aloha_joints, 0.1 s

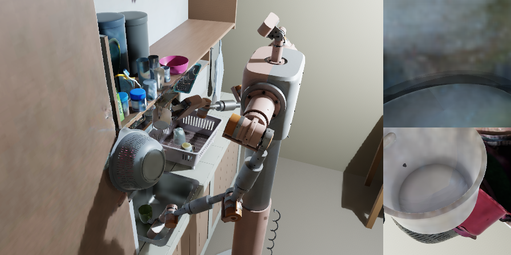R joints 132 -89 -147 -85 119 15 -26, 394 167 679, 25 94 25, 63 4 -78, 51. L joints 75 94 71 42 -6 -31 -148, 449 316 16, 44 -7 -90, -15 -99 0, 55. Camera -158 1287 1452, 31 -77 -56, -93 -37 0
[1.317, 1.644, 1.246, 0.730, -0.109, -0.545, -2.587, 0.70, 2.295, -1.551, -2.559, -1.487, 2.075, 0.257, -0.446, 0.66]

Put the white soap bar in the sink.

[1.319, 1.650, 1.243, 0.748, -0.091, -0.566, -2.601, 0.66, 2.290, -1.558, -2.554, -1.485, 2.079, 0.258, -0.452, 0.65]
